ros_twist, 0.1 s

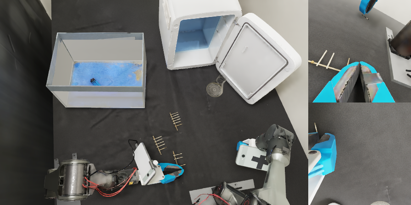R 189 -417 31, -1 2 -100, 19 98 2, 12. L 82 -148 19, 23 -89 -40, -83 -39 40, 0. Camera 20 -30 968, 36 1 -93, 7 -100 1

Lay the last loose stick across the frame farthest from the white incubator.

right_twist: {linear: {x: 0.007, y: -0.022, z: -0.003}, angular: {x: 0.00, y: -0.01, z: 0.11}}
right_gripper: {position: 0.013}
left_twist: {linear: {x: 0.000, y: 0.000, z: 0.000}, angular: {x: 0.00, y: 0.00, z: 0.00}}
left_gripper: {position: 0.000}
